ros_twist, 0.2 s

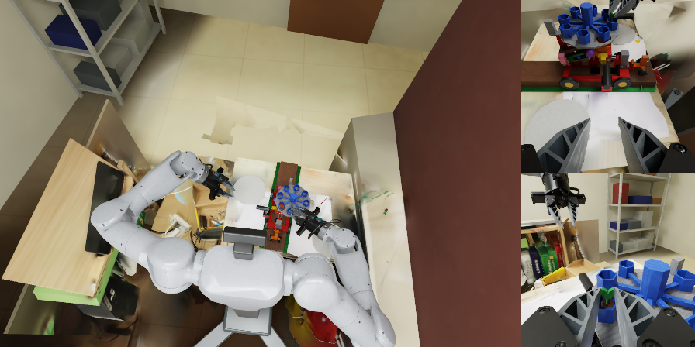R 325 -151 176, 56 79 -25, 82 -57 0, 12. L 369 109 191, -6 -71 -70, -100 9 0, 28. Camera -155 -47 1355, 48 3 -88, 10 -99 2

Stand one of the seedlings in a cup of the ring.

right_twist: {linear: {x: 0.004, y: 0.003, z: -0.012}, angular: {x: 0.00, y: 0.00, z: 0.00}}
right_gripper: {position: 0.008}
left_twist: {linear: {x: 0.000, y: 0.000, z: 0.000}, angular: {x: 0.00, y: 0.00, z: 0.00}}
left_gripper: {position: 0.028}
